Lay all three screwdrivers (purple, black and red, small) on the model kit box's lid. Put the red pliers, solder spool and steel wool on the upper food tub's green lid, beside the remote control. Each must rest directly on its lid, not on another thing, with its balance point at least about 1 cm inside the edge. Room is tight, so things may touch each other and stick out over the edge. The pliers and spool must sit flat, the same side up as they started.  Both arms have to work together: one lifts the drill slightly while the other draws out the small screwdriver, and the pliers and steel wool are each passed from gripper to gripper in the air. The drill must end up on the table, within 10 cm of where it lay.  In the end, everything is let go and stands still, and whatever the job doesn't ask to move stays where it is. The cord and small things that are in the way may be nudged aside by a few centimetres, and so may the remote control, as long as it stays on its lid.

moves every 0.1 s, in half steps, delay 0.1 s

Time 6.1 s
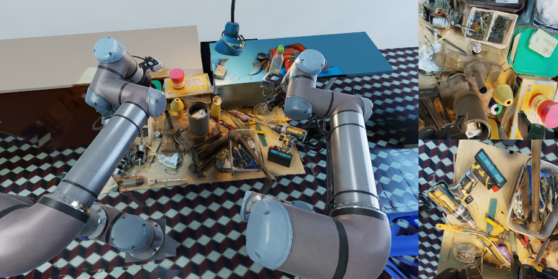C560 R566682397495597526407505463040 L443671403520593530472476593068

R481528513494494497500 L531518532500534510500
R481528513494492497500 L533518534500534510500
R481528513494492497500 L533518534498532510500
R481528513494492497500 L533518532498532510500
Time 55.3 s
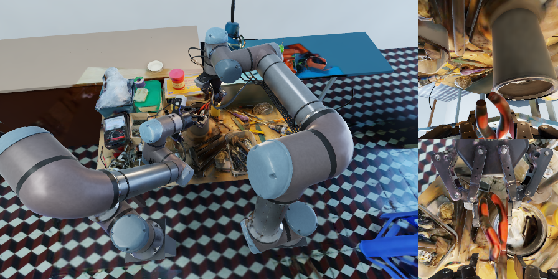C560 R499690411494600494427500568056 L490694401557550565425500566043

R500500500500500500524
R500500500500500500522
R500500500500500500513
hold
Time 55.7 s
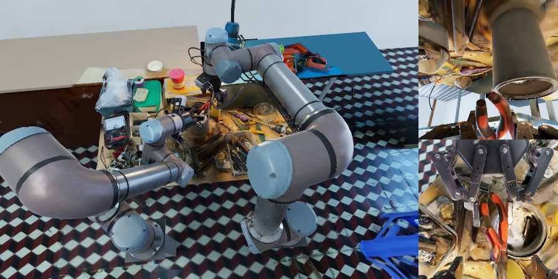C560 R499690411494600494427500568087 L490694401557550565425500566043

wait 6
R507492507 L491500492
R512482512 L484500485
R517474517498498500500 L476500475
R521466522 L471500470
R521468522 L473500471
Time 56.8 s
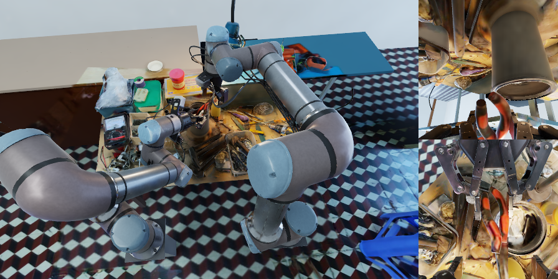C560 R499689411494600494427500568087 L489694400557550566424500565043

R516482511496484497500 L468500472
R513496498495472495500 L466500476
R510514490491462492500 L462498485500502502490
R509526483489456492500 L457498492
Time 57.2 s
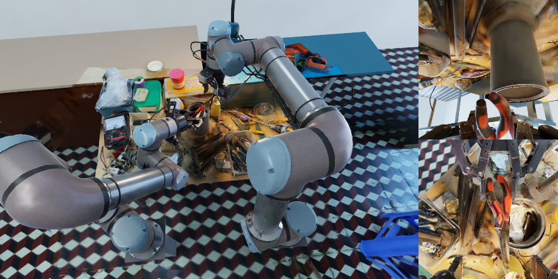C560 R502686413496600492423502564087 L485694396557550566424500565043

R505524485491464492500 L466498496
R510528488491462492500 L467496504497502504490
R516530491491460492500 L466496510
R517528493491462492500 L469496513495500503490
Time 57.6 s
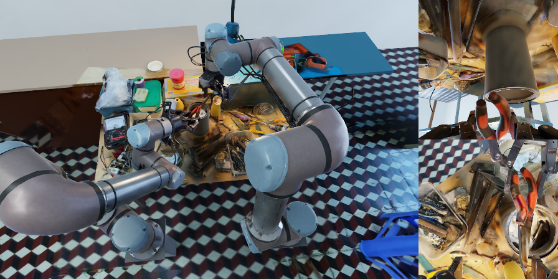C560 R503688411500599488415506552087 L481694395557550565425500566043

R523530496491460492500 L468492519
R529532497489460492500 L465492524495500503490
R531532499489460492500 L465492526
R532532502489460492500 L463492528495500503490
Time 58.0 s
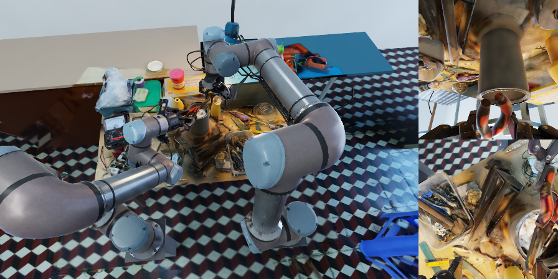C560 R505692410506599485407511535087 L477693397557553564425500566043

R536532502489458492500 L462492530
R538532505490458490500 L460494532495500505490
R539532507489458492500 L462494530495500505460
R539532507489458492500 L464496530495500505464
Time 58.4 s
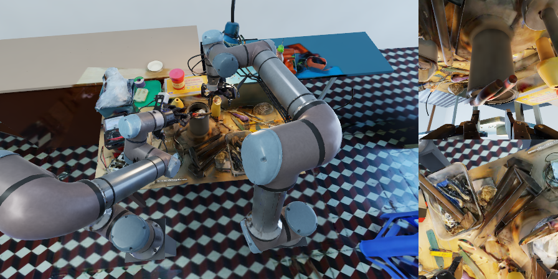C560 R509696410512598482403515518087 L472692401556554563425500566033

R500500500500500500500 L500500500500500500470
R500500500500500500500 L500500500500500500476
R494496499502508500500 L507502495500500500485
R496496499 L505502497
